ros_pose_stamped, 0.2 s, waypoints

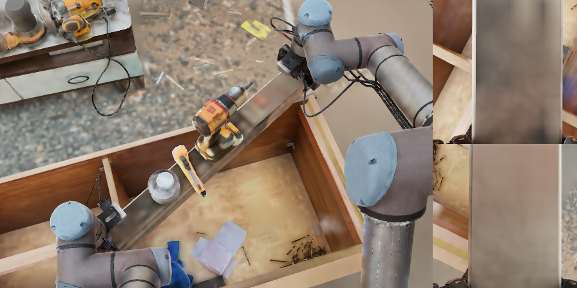R 734 -346 466, 2 -2 -100, 93 37 1, 78. L 472 312 447, 3 -2 -100, -93 -37 -2, 78. Camera 132 148 1641, 39 -16 -91, -37 -93 0
right_pose: {position: {x: 0.7339, y: -0.3464, z: 0.4662}, orientation: {x: 0.562, y: 0.827, z: -0.001, w: 0.013}}
right_gripper: {position: 0.0780}
left_pose: {position: {x: 0.4718, y: 0.3121, z: 0.4474}, orientation: {x: 0.826, y: -0.563, z: 0.017, w: 0.000}}
left_gripper: {position: 0.0778}

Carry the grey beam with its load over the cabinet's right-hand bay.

right_pose: {position: {x: 0.7241, y: -0.3605, z: 0.4738}, orientation: {x: 0.589, y: 0.808, z: -0.001, w: 0.018}}
right_gripper: {position: 0.0679}
left_pose: {position: {x: 0.5021, y: 0.3127, z: 0.4513}, orientation: {x: 0.813, y: -0.581, z: 0.021, w: -0.001}}
left_gripper: {position: 0.0675}
